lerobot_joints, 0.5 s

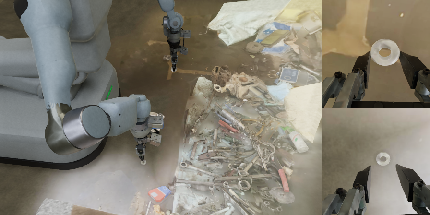R joints -23 40 -70 104 117 -15 55, 221 -188 51, 0 0 -100, 4 -100 0, 37. L joints -10 -25 105 -83 -122 23 -15, 304 453 62, 0 0 -100, 14 -99 0, 40. Camera 386 -845 1000, -9 71 -70, 99 11 -1
{"right_j1.pos": -23.5, "right_j2.pos": 39.6, "right_j3.pos": -69.7, "right_j4.pos": 104.4, "right_j5.pos": 116.7, "right_j6.pos": -15.1, "right_j7.pos": 54.7, "right_grip.pos": 37, "left_j1.pos": -10.2, "left_j2.pos": -25.0, "left_j3.pos": 105.4, "left_j4.pos": -83.0, "left_j5.pos": -122.3, "left_j6.pos": 23.0, "left_j7.pos": -15.4, "left_grip.pos": 39}

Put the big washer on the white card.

{"right_j1.pos": -23.5, "right_j2.pos": 39.6, "right_j3.pos": -69.6, "right_j4.pos": 104.3, "right_j5.pos": 116.7, "right_j6.pos": -15.2, "right_j7.pos": 54.7, "right_grip.pos": 37, "left_j1.pos": -10.9, "left_j2.pos": -26.2, "left_j3.pos": 105.3, "left_j4.pos": -90.2, "left_j5.pos": -121.7, "left_j6.pos": 21.0, "left_j7.pos": -21.7, "left_grip.pos": 27}
